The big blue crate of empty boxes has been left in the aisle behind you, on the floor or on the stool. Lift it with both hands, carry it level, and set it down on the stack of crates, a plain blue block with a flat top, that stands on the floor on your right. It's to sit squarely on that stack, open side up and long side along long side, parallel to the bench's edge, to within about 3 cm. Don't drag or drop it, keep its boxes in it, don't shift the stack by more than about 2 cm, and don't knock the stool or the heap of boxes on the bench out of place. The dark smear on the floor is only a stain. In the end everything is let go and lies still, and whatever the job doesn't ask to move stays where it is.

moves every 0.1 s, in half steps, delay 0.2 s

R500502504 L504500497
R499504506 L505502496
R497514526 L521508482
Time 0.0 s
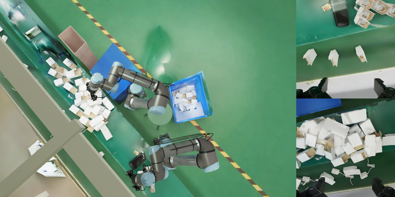C579 R378853321456588481544503410088 L464851157455586475548500412088

R496524544 L537512470
R495542578 L565520449
R494556604 L588528433
R495570631 L611536418
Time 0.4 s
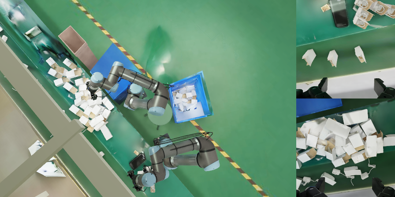C579 R377854324456588481545503411088 L466851155455586476548500412088

R496578649 L627542409
R499586660 L640544407
R504588665 L647548406
R510592671 L655550408501502498500
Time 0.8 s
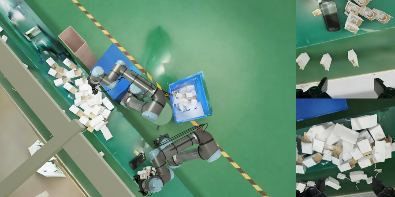C579 R377862338456588481545503411088 L478855146455586476548500412088

R515596674501500498500 L660552411
R525602679 L671556417
R535606683500500496500 L678560424501502498500
R549610686 L689564434502502497500
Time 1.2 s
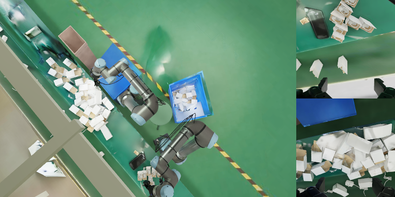C579 R377872358456588482545504411088 L496861135456586476548500412088

R561614686500502496500 L696568445
R577616686501502494500 L703572461503504495500
R591616682501502494500 L707576474504504493500
R605618676502502492500 L710578490505506491500
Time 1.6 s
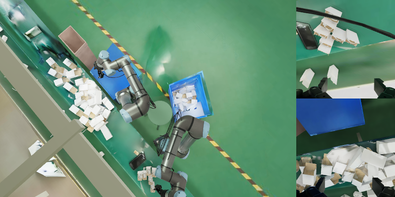C579 R383887383458589482544503410088 L521870125457587477547500412088

R615618670501502489500 L709580503505506491500
R628618659502502488500 L708582518504506489500
R637618653502502488500 L705586531504508489500
R650618642503502486500 L701590547505508487500
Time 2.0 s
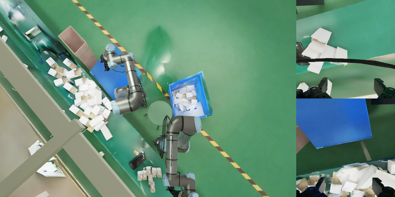C579 R393899402460590483544503410088 L543878124460589480545500411088

R658618635503502486500 L697596558506510485500
R667618624504502484500 L691602573506510485500
R674616614504502484500 L687608584509510484500
R680616604505502482500 L680614597509510484500
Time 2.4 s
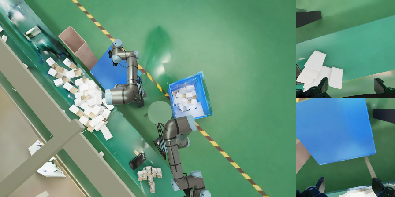C579 R410913420465593485543502410088 L567889128464592482542499409088

R685616595505502482500 L674618607510510483500
R689616584505502482500 L664622616508510482500
R692616576505502482500 L659626621508510482500
R695616566505502482500 L652630629508510482500
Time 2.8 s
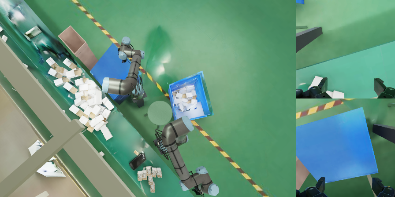C579 R434928435473595488542501409088 L591904140470595487538499407088

R694616559504502484500 L645634634507510483500
R695616550504502484500 L639636640509512484500
R695616541503502483500 L633638643509512484500
R694616531503502483500 L626640647509510484500
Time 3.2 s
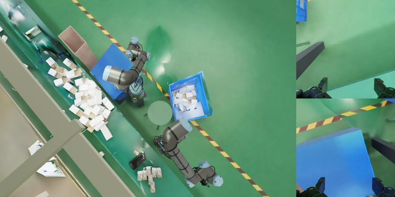C579 R457942443479597490542500409088 L610919155477597491534500406088

R693616524504502484500 L621642648507510483500
R691616516504502484500 L614644652507510483500
R689616510504502484500 L611646654507510483500
R687618502503502486500 L605646656508508486500
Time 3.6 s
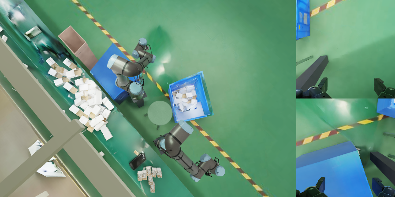C579 R477954447485599492541499409088 L623934170483598495530500405088

R685618494503502486500 L602648658508508486500
R682618486502502488500 L599648659507508488500
R682618483502502488500 L595650661507508488500
R681618476502502488500 L592650662507508488500
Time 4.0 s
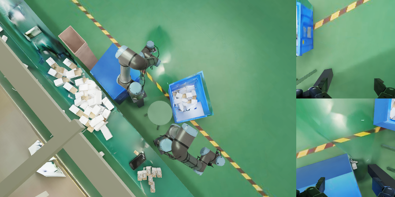C579 R500968448491599494540498408088 L636951188489599498527501404088

R679620472504502489500 L590652663506508490500
R678620465503502490500 L587652664504506489500
R676622461503500490500 L587652664503506490500
R674622456502500492500 L585652663503504490500
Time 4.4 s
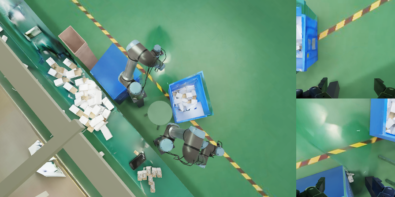C579 R521982446496600495539497408088 L648969207494600501523503403088

R673624450502500492500 L582652663504504493500
R671624445501500494500 L580654664504504493500
R670626442 L577654665503502495500
R668626438 L575656664
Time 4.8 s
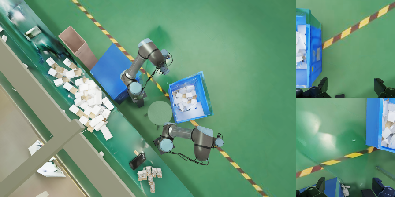C579 R542997441500600496539497408088 L658987226498600502522503402088

R667628436 L574656666
R665628432 L573658665
R664630429 L572658666
R661632425 L568660665
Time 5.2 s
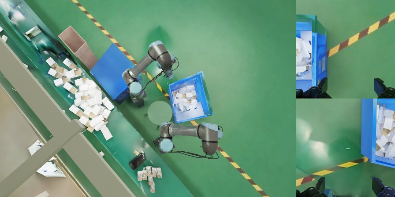C579 R562999434501600497539496408088 L667999245499600503521503402088

R660632425 L565660665
R653632423 L560658662
R649632423 L554656657
R630626428 L544646642
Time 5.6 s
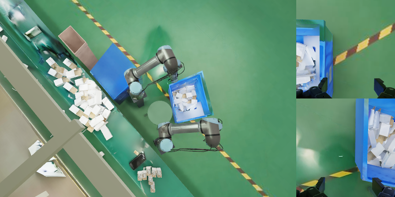C579 R584999425501600497539496408088 L677999267500600503521503402088

R613618433 L534634627
R587600443 L522612600
R566584452 L513592579
R542560466 L506564554
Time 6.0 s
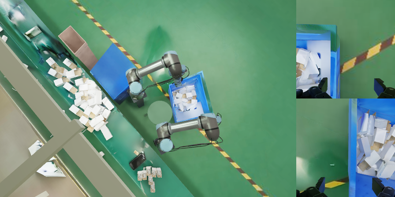C579 R600999417501600497539496408088 L682999284500600503521503402088

R527542476 L503544536
R515526486 L500526521
R507514492 L500514512
R503508495 L499508506
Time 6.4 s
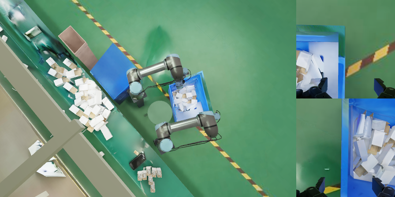C579 R604999413501600497539496408088 L683999289500600503521503402088

R502506497 L500504504
R501504498 L499504502
L499502502
hold
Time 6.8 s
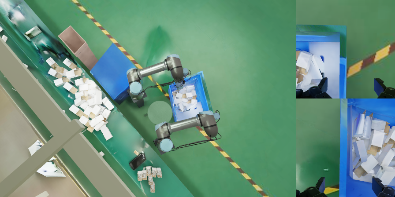C579 R605999413501600497539496408088 L683999290500600503521503402088

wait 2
R499508502 L502508505
R500514504 L501514510
R501538514 L504538521
R501558523501500498500 L508560530
R501582526 L507584532
R501600526 L508600530
R501606519 L506606522
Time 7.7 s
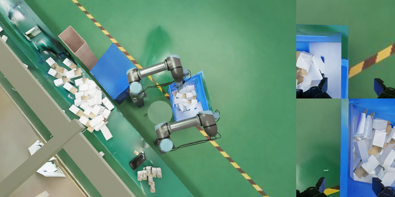C579 R605999414501600496539496408088 L684999292500600503521503402088

R499608513 L504608514
R500594509501500498485 L501594507500500500485
R499580506501500498485 L500582504500500500485
R500556504501500498467 L499558502500500500467
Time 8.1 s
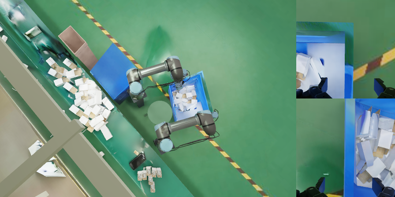C579 R605999416502600497539496408088 L685999295499600503521503402088

R500538504500500500468 L500540500500500500467
R501522503500500500460 L500524500500500500460
R501512503500500500460 L502512501500500500460
R499506502500500500460 L502506501500500500460
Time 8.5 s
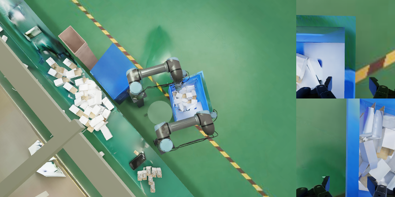C579 R605999417502600497539496408067 L684999295499600503521503402067

R499502502500500500460 L502502501500500500460
R499500502500500500460 L500502500500500500460
R499500502500500500467 L500502500500500500466
R499500502500500500478 L500502500500500500475
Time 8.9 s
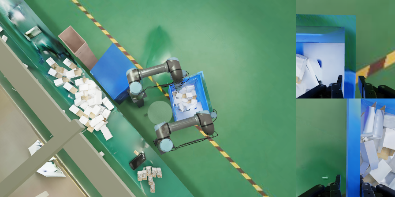C579 R605999417502600497539496408028 L685999295499600503521503402029

R499500502500500500481 L500502496500502500480
R499500502500500500481 L500502496500502500480
R499500502500500500481 L500502496500502500480
L500502496
L500502496
L500502496
L500502496
R499496502 L500498496
R499492502 L500494496
R499474502 L500476496
R499456502 L500458496
